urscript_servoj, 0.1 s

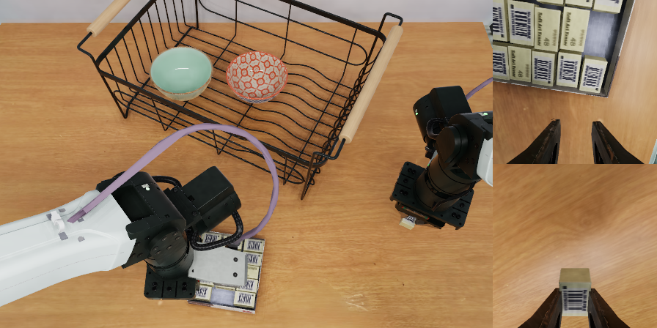R joints 7 90 60 -57 0 34, 272 -273 73, 5 0 -100, -46 -89 -2, 19. L joints -51 92 61 -56 -1 40, 179 84 72, 3 -3 -100, -100 2 -4, 25. Camera 0 -9 721, 49 0 -87, 0 -100 0
servoj([0.1257, 1.5636, 1.0432, -0.9958, 0.0072, 0.5934]) # right
rq_move(203) # right
servoj([-0.8951, 1.6079, 1.0713, -0.9830, -0.0099, 0.6918]) # left
rq_move(186) # left

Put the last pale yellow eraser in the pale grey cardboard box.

servoj([0.4242, 1.4423, 0.9208, -1.0447, 0.0137, 0.5834]) # right
rq_move(222) # right
servoj([-0.6403, 1.4366, 1.0375, -1.1538, -0.0031, 0.4421]) # left
rq_move(188) # left
